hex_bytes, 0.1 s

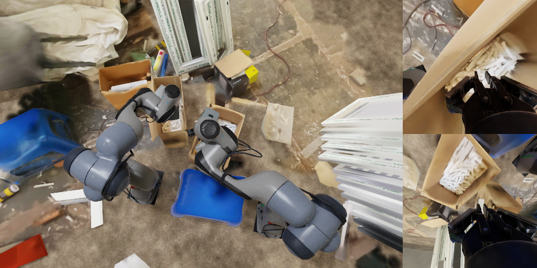R -9 1075 340, -11 95 30, -94 0 -35, 14. L -189 1243 490, -19 98 9, 56 3 83, 28. Camera 1444, 0 96 28, 100 0 0

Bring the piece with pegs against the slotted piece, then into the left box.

800800800800800800FFF8167FD799800800800AE9
